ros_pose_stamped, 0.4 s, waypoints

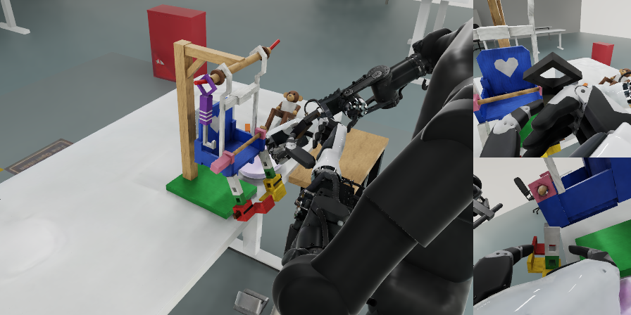R 407 -57 109, -5 99 -15, 92 -2 -40, 45, tips -3 97 204, -6 164 211, -16 119 142, -33 122 143, -50 129 144. L 328 -30 210, 93 -34 -13, -35 -94 -6, 19, tips 40 112 198, 44 155 201, 41 120 137, 59 123 134, 77 131 132. Camera -9 727 686, 46 -70 -55, -83 -55 1
right_pose: {position: {x: 0.4069, y: -0.0573, z: 0.1090}, orientation: {x: -0.627, y: -0.429, z: -0.341, w: 0.554}}
right_gripper: {position: 0.0446}
right_thumb: {thumb_x: -0.0029, thumb_y: 0.0968, thumb_z: 0.2042}
right_index: {index_x: -0.0056, index_y: 0.1642, index_z: 0.2113}
right_middle: {middle_x: -0.0156, middle_y: 0.1189, middle_z: 0.1424}
right_ring: {ring_x: -0.0326, ring_y: 0.1215, ring_z: 0.1426}
right_little: {little_x: -0.0504, little_y: 0.1292, little_z: 0.1441}
left_pose: {position: {x: 0.3283, y: -0.0301, z: 0.2095}, orientation: {x: 0.736, y: -0.151, z: 0.654, w: 0.096}}
left_gripper: {position: 0.0194}
left_thumb: {thumb_x: 0.0403, thumb_y: 0.1119, thumb_z: 0.1978}
left_index: {index_x: 0.0439, index_y: 0.1553, index_z: 0.2012}
left_middle: {middle_x: 0.0414, middle_y: 0.1201, middle_z: 0.1365}
left_ring: {ring_x: 0.0585, ring_y: 0.1235, ring_z: 0.1341}
left_little: {little_x: 0.0766, little_y: 0.1310, little_z: 0.1320}

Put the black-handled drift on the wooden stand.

right_pose: {position: {x: 0.4041, y: -0.1100, z: 0.1469}, orientation: {x: -0.564, y: -0.568, z: -0.305, w: 0.516}}
right_gripper: {position: 0.0448}
right_thumb: {thumb_x: -0.0029, thumb_y: 0.0971, thumb_z: 0.2042}
right_index: {index_x: -0.0056, index_y: 0.1639, index_z: 0.2112}
left_pose: {position: {x: 0.3109, y: -0.0893, z: 0.2326}, orientation: {x: 0.664, y: -0.224, z: 0.700, w: 0.141}}
left_gripper: {position: 0.0000}
left_thumb: {thumb_x: 0.0403, thumb_y: 0.1114, thumb_z: 0.1980}
left_index: {index_x: 0.0439, index_y: 0.1552, index_z: 0.2012}
